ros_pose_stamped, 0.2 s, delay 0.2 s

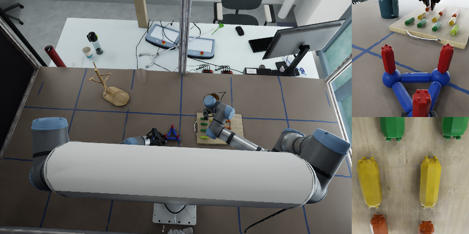R 550 -330 38, 1 -49 -87, 100 1 0, 17. L 400 90 19, 39 -67 -63, -86 -50 0, 34. Camera -144 5 1489, 44 1 -90, 4 -100 1
right_pose: {position: {x: 0.5498, y: -0.3295, z: 0.0385}, orientation: {x: 0.680, y: 0.688, z: -0.176, w: 0.181}}
right_gripper: {position: 0.0165}
left_pose: {position: {x: 0.3998, y: 0.0898, z: 0.0195}, orientation: {x: 0.784, y: -0.451, z: 0.371, w: 0.213}}
left_gripper: {position: 0.0342}

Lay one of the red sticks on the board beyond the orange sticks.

right_pose: {position: {x: 0.5361, y: -0.2666, z: 0.0712}, orientation: {x: 0.701, y: 0.703, z: -0.082, w: 0.087}}
right_gripper: {position: 0.0356}
left_pose: {position: {x: 0.3982, y: 0.0909, z: 0.0156}, orientation: {x: 0.785, y: -0.452, z: 0.367, w: 0.212}}
left_gripper: {position: 0.0003}
